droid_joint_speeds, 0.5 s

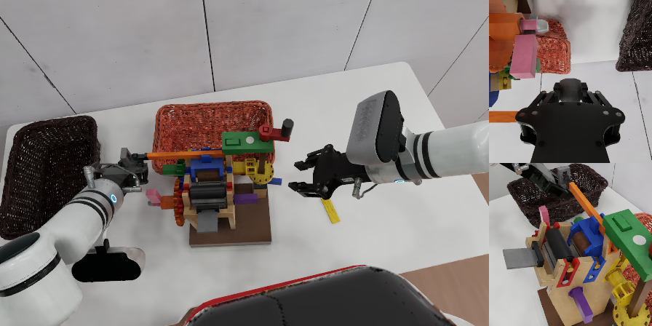R joints 23 99 -76 -123 -111 -100 163, 325 -108 268, 34 58 -74, 86 -51 0, 35. L joints -35 -72 132 124 158 69 287, 430 190 224, 70 -13 -70, 18 98 1, 29. Camera 112 38 792, 44 -10 -89, -21 -98 0

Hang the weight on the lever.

[0.00, 0.00, 0.00, 0.00, 0.00, 0.00, 0.00, 0.39, 0.00, -0.01, 0.00, 0.00, 0.00, 0.00, 0.00, 1.00]
